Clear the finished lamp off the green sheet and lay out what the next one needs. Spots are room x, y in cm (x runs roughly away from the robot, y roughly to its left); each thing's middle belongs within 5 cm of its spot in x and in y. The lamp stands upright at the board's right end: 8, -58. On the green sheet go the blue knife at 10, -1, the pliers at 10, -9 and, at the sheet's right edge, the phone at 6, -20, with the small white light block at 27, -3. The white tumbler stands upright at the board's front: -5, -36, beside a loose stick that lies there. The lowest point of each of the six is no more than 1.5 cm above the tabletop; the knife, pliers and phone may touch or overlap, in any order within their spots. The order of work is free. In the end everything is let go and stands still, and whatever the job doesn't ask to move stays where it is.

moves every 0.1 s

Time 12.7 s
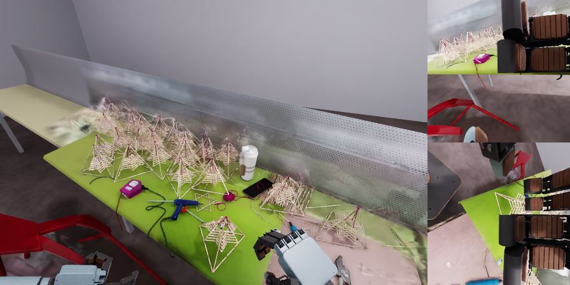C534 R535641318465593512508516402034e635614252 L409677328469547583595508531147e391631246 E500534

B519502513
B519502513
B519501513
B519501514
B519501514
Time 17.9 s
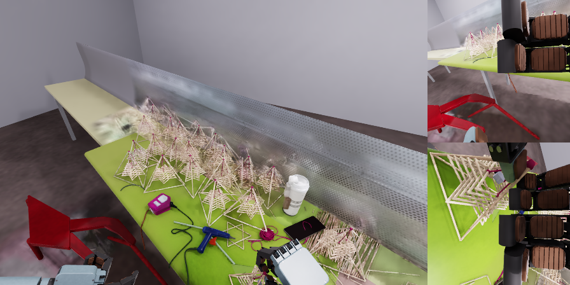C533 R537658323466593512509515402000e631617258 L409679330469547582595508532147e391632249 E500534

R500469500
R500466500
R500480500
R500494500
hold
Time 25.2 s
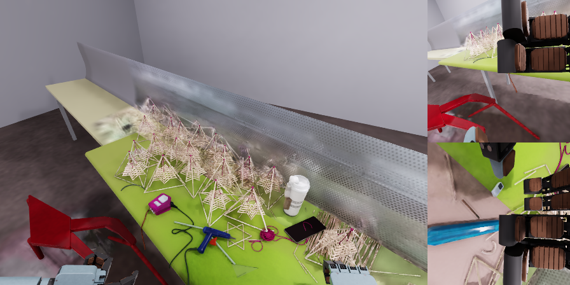C533 R591682322507600502445505416033e628622230 L409679330468547582594508532147e391632249 E500534

R496501504
hold
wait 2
R507511499506502496500
R512522499512503492500
R507529499507502493500
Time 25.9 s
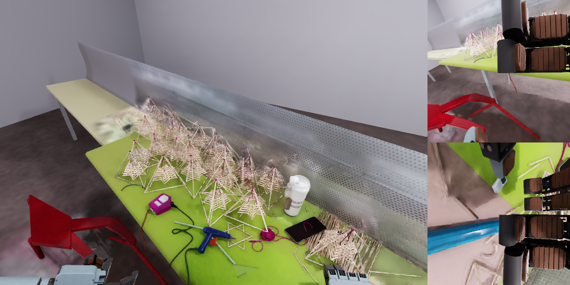C533 R594689322514598511443517419033e621625232 L409679330469547582595508532147e391632249 E500534

R503531500503501497500
R501520501
R500509501
R500503500
hold
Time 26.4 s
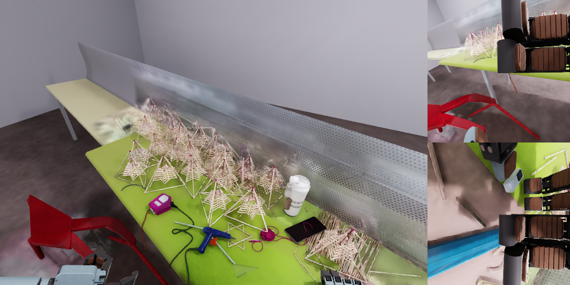C533 R594696322515598514443520420030e615627236 L409679330469547582595508532147e391632249 E500534

hold
hold
R500501501493500504491
R501502502487501508491
R501502502493501506488
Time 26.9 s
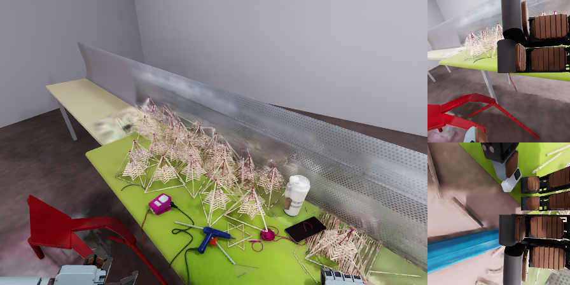C533 R595696323509600503442508419020e619626235 L409679330469547582595508532147e391632249 E500534

R501504501499500502493
R500503500500500500494
R500502500500500500495
R499502499
hold
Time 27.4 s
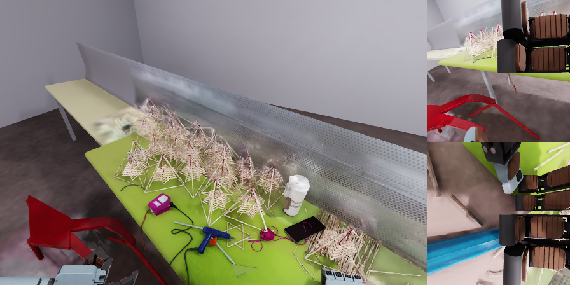C533 R595697324508600503442507419010e619626235 L409679330469547582595508532147e391632249 E500534

hold
hold
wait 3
R500494500
R500488500
R500478499
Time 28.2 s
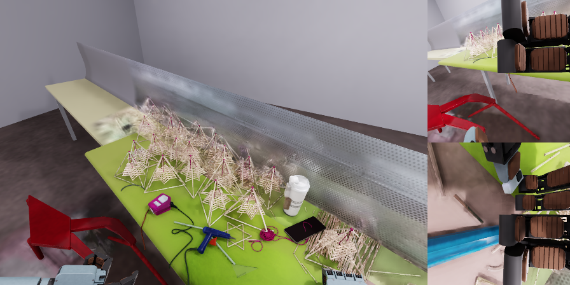C533 R595693323508600502442507419010e621625234 L409679330469547582595508532147e391632249 E500534

R500470500
R500482500
R500496500
hold
hold
R488501508500498499500
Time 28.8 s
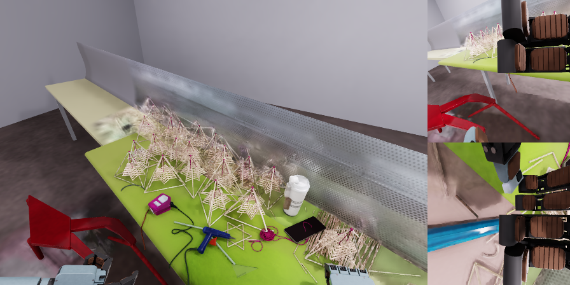C533 R594688323508600502442507419010e624624233 L409679330469547582595508532147e391632249 E500534

R477502517500496499500
R466503527500492501500
R459503535500489501500
R460502539501488500500
R460502541501487500500
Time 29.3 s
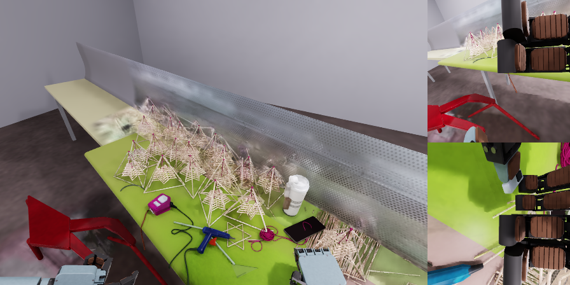C533 R575690340507600503458506409010e616626246 L409679330469547582595508532147e391632249 E500534

R466503539500489499500
R471503536500491499500
R481507525501495500500
R489511516
R495513507
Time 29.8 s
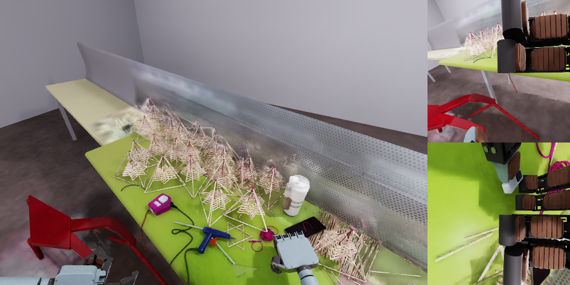C533 R564695353506600504468506405010e606626260 L409679330469547582595508532147e391632249 E500534

R498512501
R499503499500500499517
R499493499500500499517
R499495499500500501508
hold
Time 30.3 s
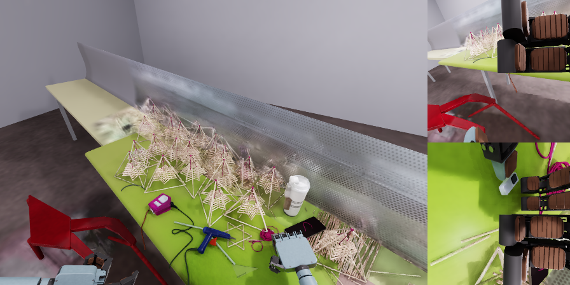C533 R563695354507600505468507405023e605626260 L409679330469547582595508532147e391632249 E500534

hold
hold
R501490499
R502480497
R513482483500509500500
R523488469500518500500
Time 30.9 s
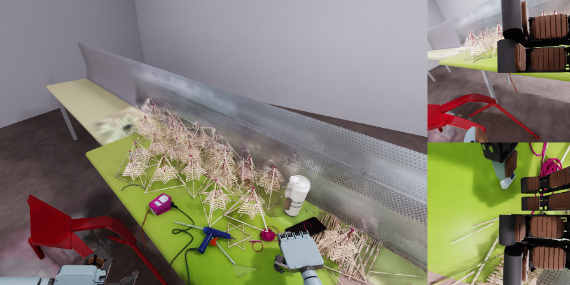C533 R568689349510599504460508409024e608627254 L409679330469547582595508532147e391632249 E500534

R527493456500526502508
R531494450501532502508
R532495449500532501510
R531496448500530501508
R530495449501530501510
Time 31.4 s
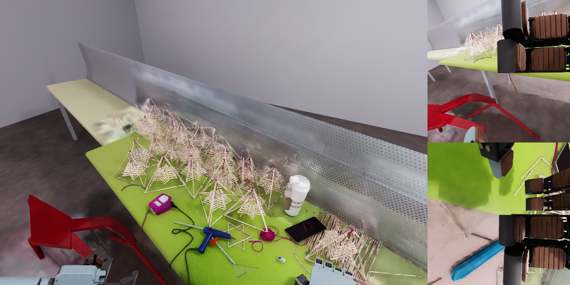C533 R586685323510600501416509446039e597630236 L409679330469547582595508532147e391632249 E500534

R532496448500530500508
R531496449500529500510
R531497448500529500508
R532497448500529500510
R531497449500529500508
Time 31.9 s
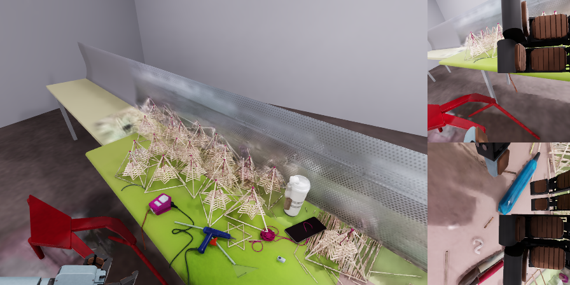C533 R604682294509599496400509500055e587629228 L409679330469547582595508532147e391632249 E500534

R531497448500530500509
R532498448500531500506
R532498449499531499500
R530497450499531500500
R524498459500523500500
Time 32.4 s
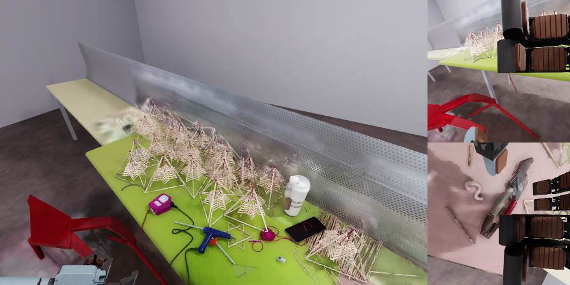C533 R621681266506599490416510554061e584629226 L409679330469547582595508532147e391632249 E500534

R519499469500513500500
R510499484500506500500
R502499497e495499497
Re494499498
hold
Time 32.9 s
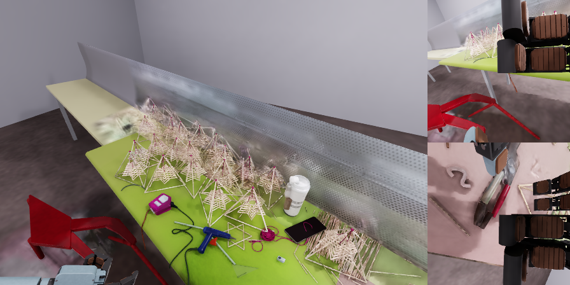C533 R625681260505599490422510561061e585629224 L409679330469547582595508532147e391632249 E500534

hold
hold
hold
hold
R502515499500503500500
R504530497500505500500
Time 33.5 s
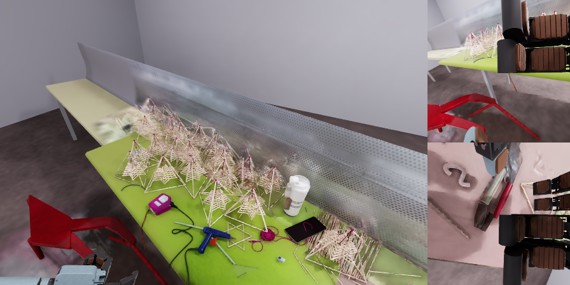C533 R625686260505599490424510564061e584629226 L409679330469547582595508532147e391632249 E500534

R502528498
R500524499
R500515500500500500488
R501507499500500500488
R501504499500500500486
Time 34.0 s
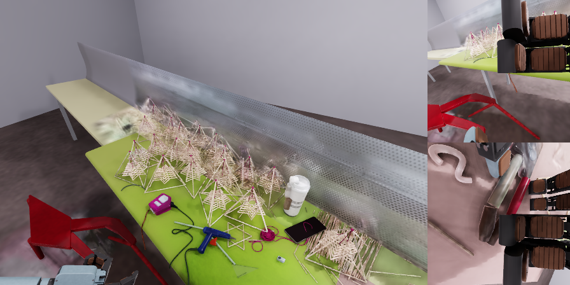C533 R626695260505599491424510565045e582630232 L409679330469547582595508532147e391632249 E500534

R501502499500500500490
R500501500500500500492
R500501500499500500494
R500501499500500500480
R500500499500500500481
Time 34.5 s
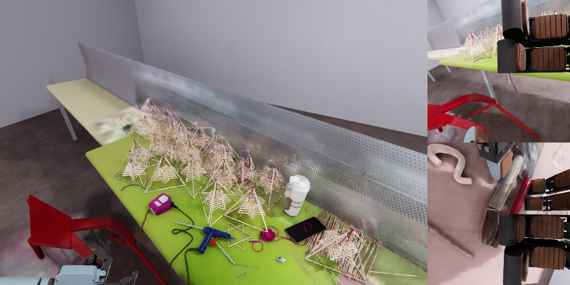C533 R626695260506599491424511565038e582630233 L409679330469547582595508532147e391632249 E500534

R500500500500500500483
R500500501500500500483
R500500500500500500483
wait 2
R499494500
R499488500
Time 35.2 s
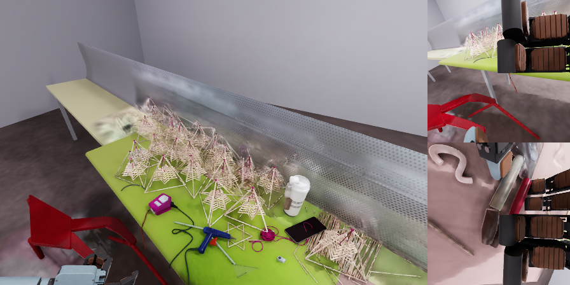C533 R626694260505599490424510565038e582630232 L409679330469547582595508532147e391632249 E500534

R500479499
R501470499
R501483500
R501496500
hold
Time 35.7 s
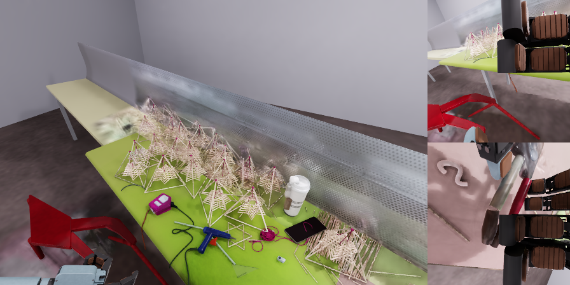C533 R626686259505599490425510565038e584629226 L409679330469547582595508532147e391632249 E500534

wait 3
R493497510500492500490
R487494520500483500490
R483495523500473501490
R481496523500466500490
R479497522500464500490
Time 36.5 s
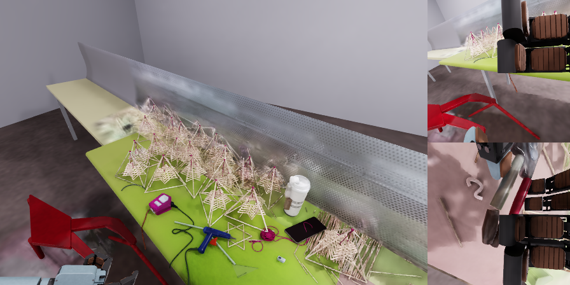C533 R618684271509599494404510525038e588627217 L409679330469547582595508532147e391632249 E500534

R478498523499465500490
R477499522499465499490
R476499524500464500490
R475499524500464500490
R474500524500464500490
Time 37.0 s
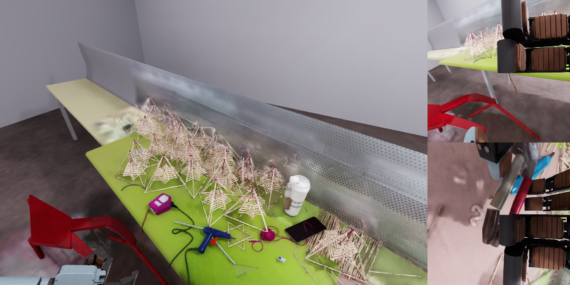C533 R604683285510599501410509458038e607622209 L409679330469547582595508532147e391632249 E500534

R474501523500464499490
R473501522500464499490
R472501523500464499490
R474502523500465499490
R472501523501464499490
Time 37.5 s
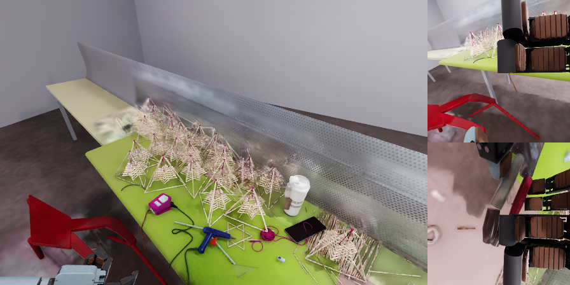C533 R587685297506600507458509410038e630617218 L409679330469547582595508532147e391632249 E500534

R473502522501464498490
R473503523501464499490
R474503523501464499490
R475503521501465498490
R475503522502465498490
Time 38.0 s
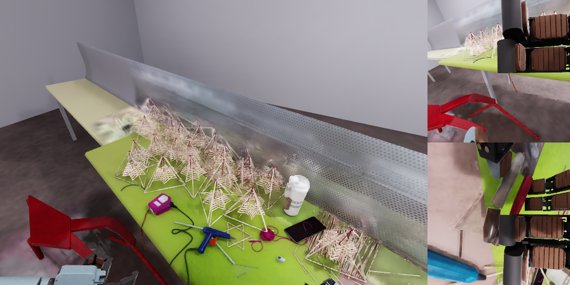C533 R570687307499600508526508404038e642612243 L409679330469547582595508532147e391632249 E500534

R475505519502468498490
R476506517502471498490
R479508516502479499490
R480512512502486499490
R488514507501493500490
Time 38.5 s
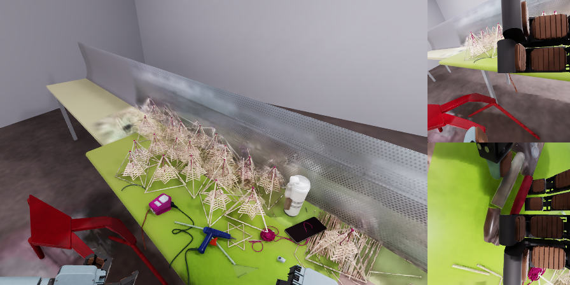C533 R559692314496599510562510422038e634612266 L409679330468547582594508532147e391632249 E500534

R496515502
R500507499500500500522
R500498498500500500522
R500497499500500500514
Re501497505
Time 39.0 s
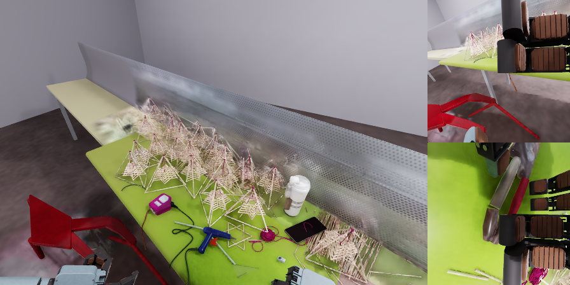C533 R559694314496599510562510422051e630614267 L409679330469547582595508532147e391632249 E500534

Re500497505
hold
hold
hold
hold
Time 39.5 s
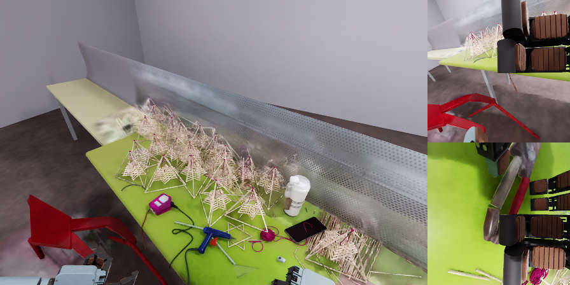C533 R559694314496599510562510422051e631613267 L409679330469547582595508532147e391632249 E500534

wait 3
R502489500
R503478499
R511481496500508500500
R519488495501516500500
R522493491500525500500
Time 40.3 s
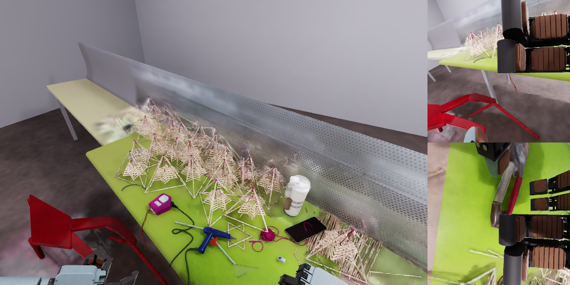C533 R565686314499599513548512413052e640610259 L409679330469547582595508532147e391632249 E500534

R522495491499532501500
R522497487498533502500
R522498488499533501500
R523499490499533501500
R522499489499533502500
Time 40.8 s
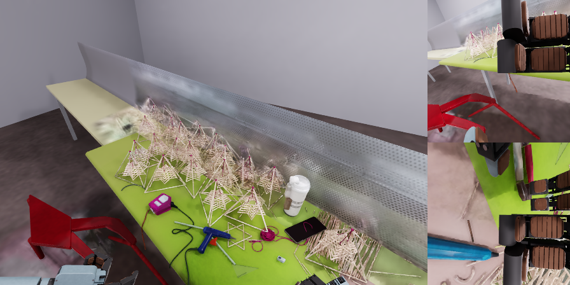C533 R578684310508599512487513402052e637616234 L409679330469547582595508532147e391632249 E500534

R523498490500533501500
R523498492500534501500
R523499492500534501500
R524499493500533501500
R523499493500533500500
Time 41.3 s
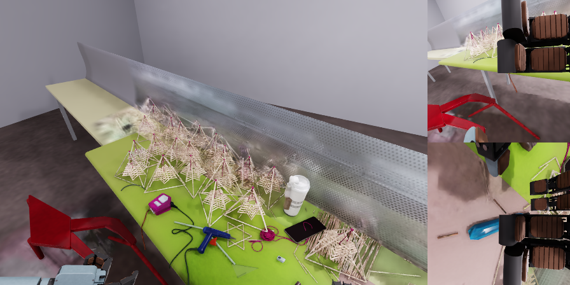C533 R593683306514599506430514430052e616625222 L409679330469547582595508532147e391632249 E500534

R523498494501534500500
R523499495500534500500
R522499496500534501500
R521499496500533501500
R521498497500533500500
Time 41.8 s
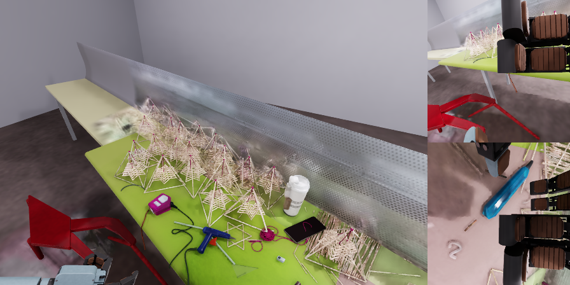C533 R607682303516599495402515487052e593630229 L409679330469547582595508532147e391632249 E500534

R521498498500525500500
R521498499500518500500
R511499500500509500500
hold
hold
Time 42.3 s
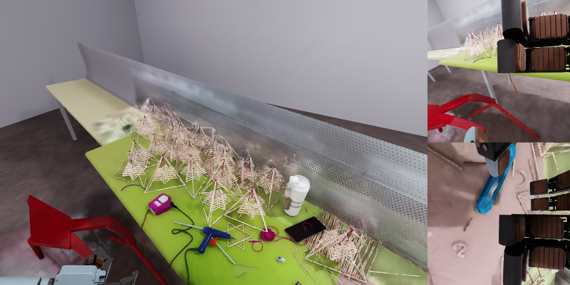C533 R613682303514599492402515509052e586630239 L409679330469547582595508532147e391632249 E500534

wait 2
R499515497
R498530494499499500500
R499528496
R500524499
R501515500499500500487
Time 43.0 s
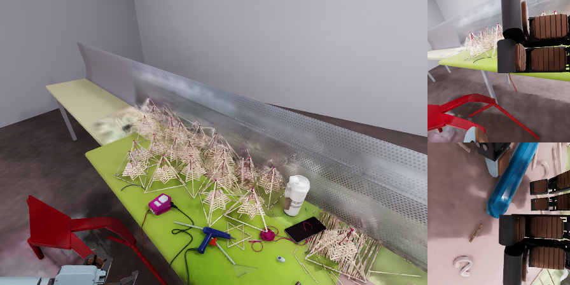C533 R613694301515599492402515508048e581629243 L409679330468547582594508532147e391632249 E500534

R502506499499500499487
R502504500500500500490
R501504501500500500494
R501503499500500500491
R500501499499500500493
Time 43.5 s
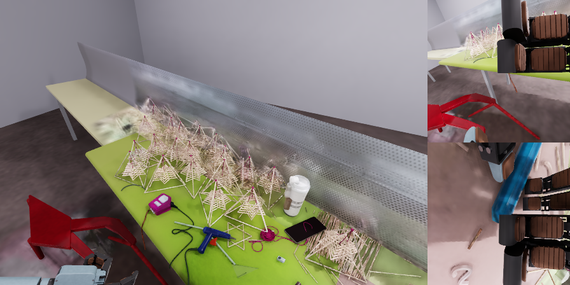C533 R614696302515599493402516508029e579628246 L409679330469547582595508532147e391632249 E500534

R500500500500500500491
R500500500500500500494
hold
hold
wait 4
R500494499
